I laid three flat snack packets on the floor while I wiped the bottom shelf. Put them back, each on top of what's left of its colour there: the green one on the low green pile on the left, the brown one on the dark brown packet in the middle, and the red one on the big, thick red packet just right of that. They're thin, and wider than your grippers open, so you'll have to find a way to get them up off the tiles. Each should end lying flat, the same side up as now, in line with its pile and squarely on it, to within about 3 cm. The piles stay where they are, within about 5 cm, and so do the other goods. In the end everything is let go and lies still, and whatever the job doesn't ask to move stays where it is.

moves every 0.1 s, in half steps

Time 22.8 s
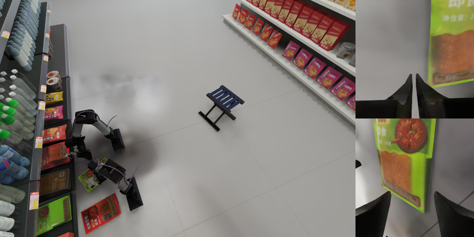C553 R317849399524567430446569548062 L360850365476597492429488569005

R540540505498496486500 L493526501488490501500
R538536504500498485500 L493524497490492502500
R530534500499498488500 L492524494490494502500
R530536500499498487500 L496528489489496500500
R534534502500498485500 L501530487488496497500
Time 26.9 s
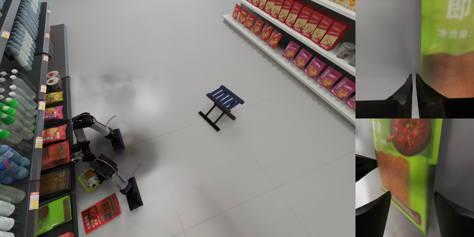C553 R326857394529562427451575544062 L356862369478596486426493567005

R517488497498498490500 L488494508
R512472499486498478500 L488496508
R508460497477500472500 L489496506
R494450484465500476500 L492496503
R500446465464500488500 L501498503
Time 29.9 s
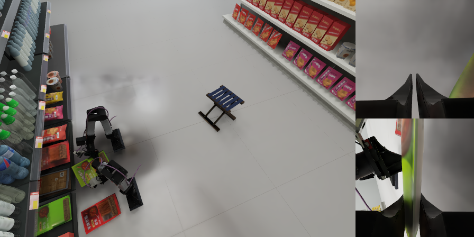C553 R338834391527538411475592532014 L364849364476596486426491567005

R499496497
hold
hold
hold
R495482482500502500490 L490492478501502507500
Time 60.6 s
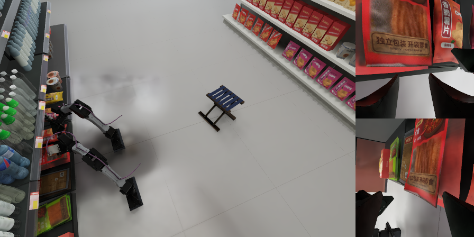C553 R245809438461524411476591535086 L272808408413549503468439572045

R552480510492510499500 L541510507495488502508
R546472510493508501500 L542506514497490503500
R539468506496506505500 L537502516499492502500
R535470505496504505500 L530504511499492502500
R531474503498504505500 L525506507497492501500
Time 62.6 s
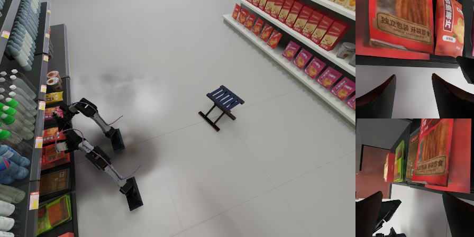C553 R256805441453520414478592533086 L282808412412547496465440572050

hold
hold
hold
hold
hold
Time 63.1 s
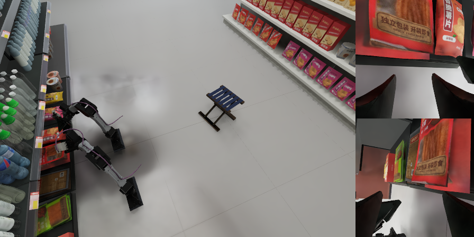C553 R256805441453520414478592533086 L282808412412547496465440572050

hold
hold
hold
hold
hold
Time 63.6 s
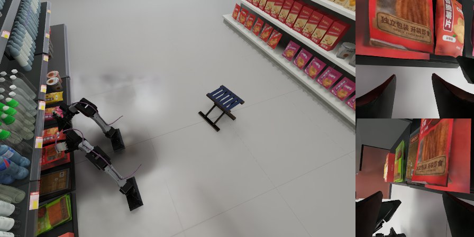C553 R256805441453520414478592533086 L282808412412547496465440572050

done
